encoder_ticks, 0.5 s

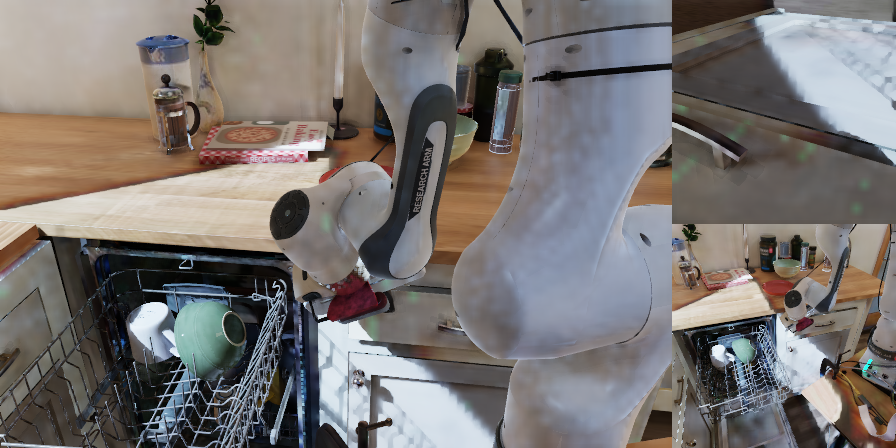R joints 8 15 12 -148 -87 138 -24, 417 44 -113, 35 -55 -76, 27 83 -48, 0. Camera -340 290 459, 87 -17 -46, -19 -98 0
2134,2221,2185,360,1062,3615,1775,0

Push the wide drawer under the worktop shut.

2132,2249,2171,398,1009,3609,1809,0
